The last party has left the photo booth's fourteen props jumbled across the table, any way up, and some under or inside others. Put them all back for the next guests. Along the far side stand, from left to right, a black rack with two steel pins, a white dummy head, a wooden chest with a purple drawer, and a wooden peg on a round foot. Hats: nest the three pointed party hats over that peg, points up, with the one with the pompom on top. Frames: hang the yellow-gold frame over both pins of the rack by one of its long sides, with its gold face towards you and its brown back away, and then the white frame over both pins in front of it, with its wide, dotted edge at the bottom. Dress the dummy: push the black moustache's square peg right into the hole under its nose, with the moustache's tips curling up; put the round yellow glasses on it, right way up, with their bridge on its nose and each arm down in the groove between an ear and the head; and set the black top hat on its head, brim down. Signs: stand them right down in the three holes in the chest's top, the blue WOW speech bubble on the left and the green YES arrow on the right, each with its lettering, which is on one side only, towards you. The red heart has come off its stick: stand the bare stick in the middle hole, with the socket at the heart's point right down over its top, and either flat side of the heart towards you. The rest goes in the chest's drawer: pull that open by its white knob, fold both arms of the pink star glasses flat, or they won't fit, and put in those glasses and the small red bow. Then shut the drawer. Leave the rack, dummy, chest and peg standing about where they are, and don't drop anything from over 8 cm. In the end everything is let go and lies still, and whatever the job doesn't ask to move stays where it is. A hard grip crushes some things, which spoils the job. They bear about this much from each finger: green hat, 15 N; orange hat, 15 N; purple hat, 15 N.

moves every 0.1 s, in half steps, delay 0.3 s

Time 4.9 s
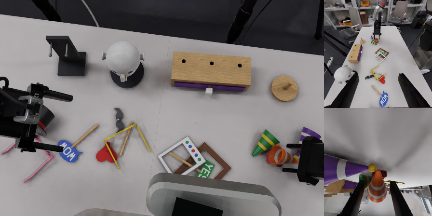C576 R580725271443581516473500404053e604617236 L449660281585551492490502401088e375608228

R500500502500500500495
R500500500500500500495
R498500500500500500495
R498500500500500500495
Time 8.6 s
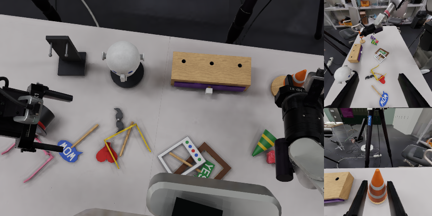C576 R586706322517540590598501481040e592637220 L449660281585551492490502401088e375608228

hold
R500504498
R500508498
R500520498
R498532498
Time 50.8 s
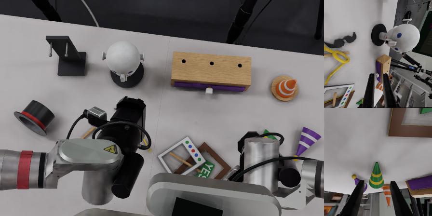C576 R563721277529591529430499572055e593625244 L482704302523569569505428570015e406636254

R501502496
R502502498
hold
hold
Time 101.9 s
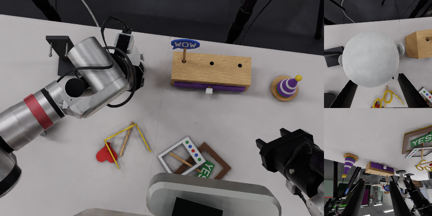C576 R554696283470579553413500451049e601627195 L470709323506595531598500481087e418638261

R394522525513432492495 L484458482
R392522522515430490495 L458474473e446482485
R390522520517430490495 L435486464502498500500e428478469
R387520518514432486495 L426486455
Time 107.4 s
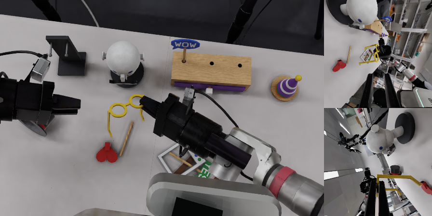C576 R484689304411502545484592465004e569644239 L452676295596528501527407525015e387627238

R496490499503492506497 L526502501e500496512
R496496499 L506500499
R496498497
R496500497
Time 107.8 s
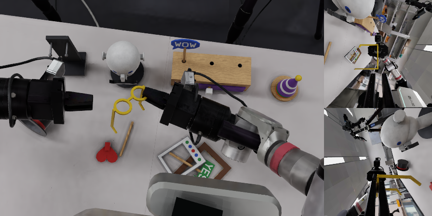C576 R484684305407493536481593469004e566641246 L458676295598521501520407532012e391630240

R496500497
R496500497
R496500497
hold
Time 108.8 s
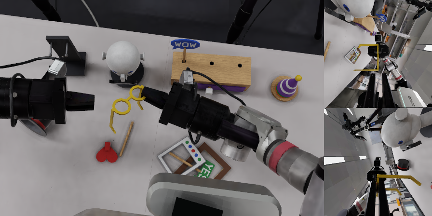C576 R484684305407493536481593469004e566641246 L458676296598521501520407532012e391631241

L542508501
L532506500
L520504499
L512502499
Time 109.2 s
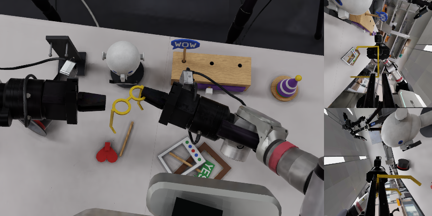C576 R484684305407493536481593469004e566641246 L466678296598521501519407532012e394633241

L506500499500500498489
L504500500502500498489
Le497494504
Le495494505
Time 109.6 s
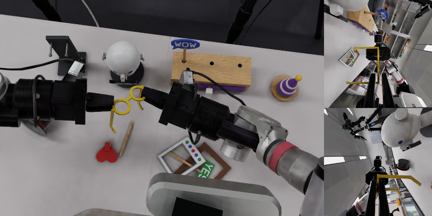C576 R484684305407493536481593469004e566641246 L469679296598520501519407532004e395634242

hold
hold
hold
hold
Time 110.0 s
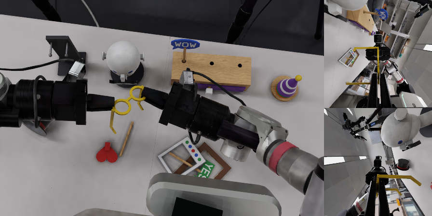C576 R484684305407493536481593469004e566641246 L469679296598520501518407531004e395633242

hold
R500498500500500500520
R500498500500500500520
R502500500500500500513
R504502501
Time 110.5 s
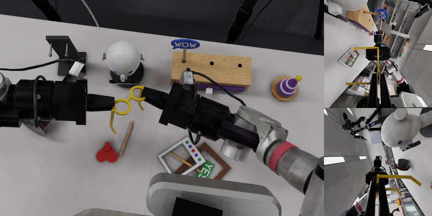C576 R483684304407493536481593469009e566641246 L469679296598520501518407531004e395633242

hold
hold
hold
L490500503
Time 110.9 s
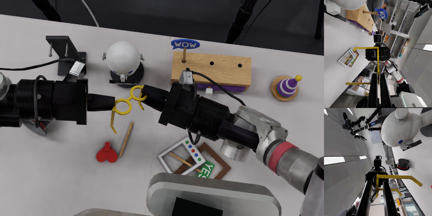C576 R484684304407493536481593469022e566641246 L469679296598519501518407531004e395633242

R502500500 L483500506
R506500497 L466494516509504505497
R508500497 L453488524519508508497
R511502495 L469482524542518517497
R513502494 L488478520562528526497
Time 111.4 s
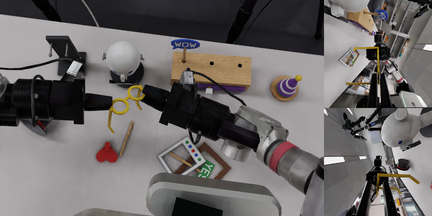C576 R484684304407493536481593469022e566641246 L466678297598520500520406529004e394632244

R515502492 L502472516570532527497
R515500492 L506476513570532527497
R519502492 L508480513569534524497e480464515
R523502491 L508484517569536520497e486470518
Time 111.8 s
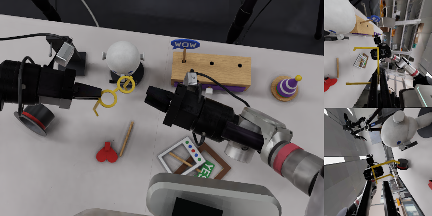C576 R487684303407493536481593469022e569641245 L461674301593538495536408485004e390626247

R525502489 L504502520564542514497
R523502489 L503512524564546508497
R521502491 L498530532559548505497
R519502494 L495542537555550503497
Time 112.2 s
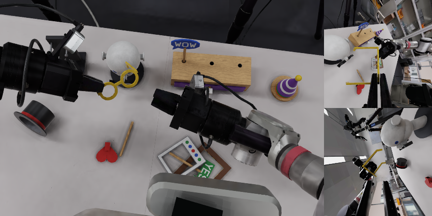C576 R492685302407493536481593469022e572641243 L463672304584554494536436432004e389621251

R515502494 L492556545558542513497
R513500494 L490568552563532522497
R511500495 L494574551547520518497
R510500497 L498576549528510511497
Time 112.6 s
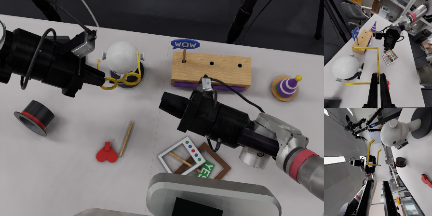C576 R496685300407493536481593469022e574640242 L461681312578562491508477403004e395624258

R506500497 L498556532511502507497
L500534518
L501514510
hold
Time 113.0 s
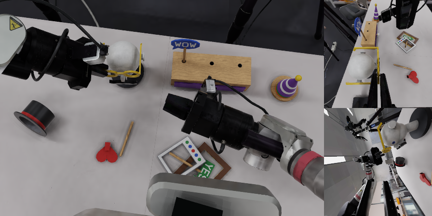C576 R497685299407493536481593469022e576640241 L460696322571571500499502400004e402627262

hold
hold
L500502498
L500504500500502500497
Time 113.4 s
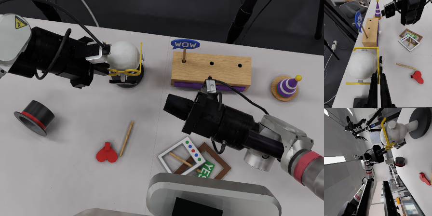C576 R497685299407493536481593469022e576640241 L460697323571571501499502400004e405628264

L500506500
L502508500
L502508500
L500508500
L500510500
L500514500
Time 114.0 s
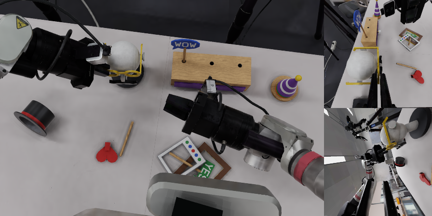C576 R498685299407493536481593469022e576640241 L460699323571571500498501400004e406629264

L500514502
L500512502
L502506500
hold
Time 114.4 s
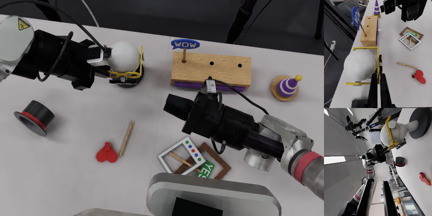C576 R498685299407493536481593469022e576640241 L460701323571571500498502400004e407629265

hold
hold
L500500500500500500514
L500500500500500500508
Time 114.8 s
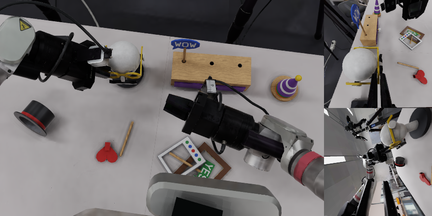C576 R498685299407493536481593469022e576640241 L460702323570571500498502400004e408630265

hold
hold
hold
hold
L494492501
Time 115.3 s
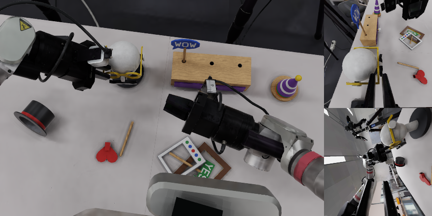C576 R498685299407493536481593469022e576640241 L460702323570571500498502400012e408629265

L488486500
L472474500
L462464501
L474478487509488491500
L492496471518474480500
L500516450519466473500
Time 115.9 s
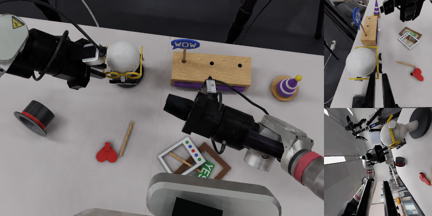C576 R498685299407493536481593469022e576640241 L456697323571571500498502400012e403629260

L508522449522462469500
L515530440522456469505
L516532435523448471505
L517538425512440480506
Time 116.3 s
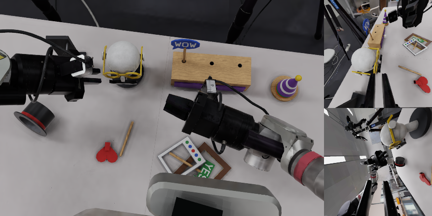C576 R498685299407493536481593469022e576640241 L457698316579554527523515404012e399635240

L516542421501436490500
L515536424492442501505
L511532428483448506500
L513520442482464504500
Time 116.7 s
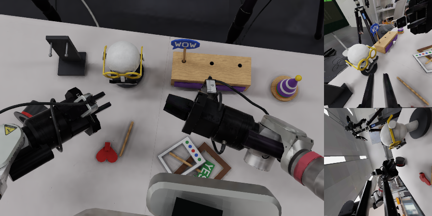C576 R498685299407493536481593469022e576640241 L461706302566538565562520424018e407643211

L510516454484478502500
L507512463482484504500e407472558
L511512460480484504500e429480557
L515516444470480506505
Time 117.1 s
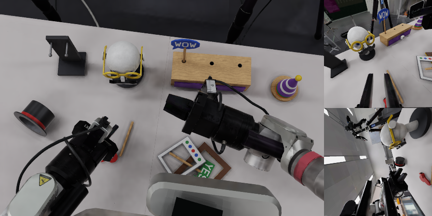C576 R498685299407493536481593469022e576640241 L462711290542549576583513445021e411641198

L514518434460474505505
L516526437454472504505
L517534443454470504500
L518532480474484501500
